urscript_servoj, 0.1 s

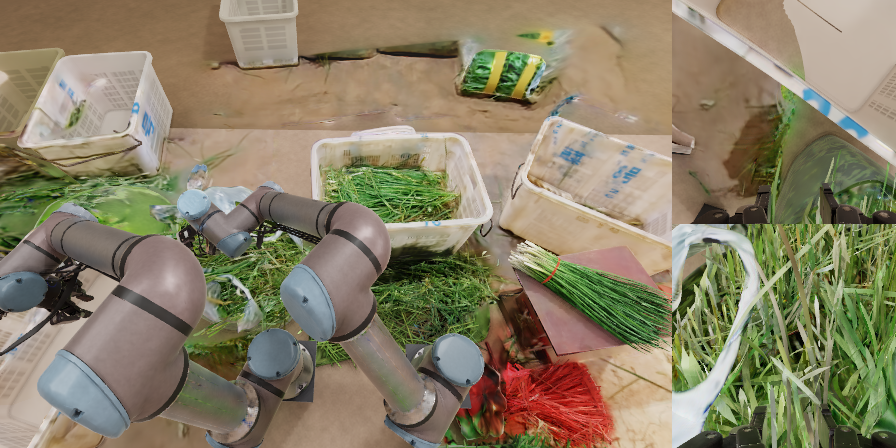R joints 143 -52 82 -132 -96 -34, 373 454 462, 22 11 -97, -98 7 -21, 41. L joints 157 -79 100 -103 -97 138, 109 721 569, 6 -17 -98, 94 35 0, 40. Camera -174 49 1438, 54 3 -84, 3 -100 -1
servoj([2.4911, -0.9115, 1.4363, -2.3121, -1.6803, -0.5926]) # right
rq_move(137) # right
servoj([2.7339, -1.3854, 1.7375, -1.8005, -1.6892, 2.4008]) # left
rq_move(140) # left

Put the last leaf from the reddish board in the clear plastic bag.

servoj([2.4014, -0.9739, 1.2940, -1.9816, -1.6220, -0.6126]) # right
rq_move(138) # right
rq_move(138) # left
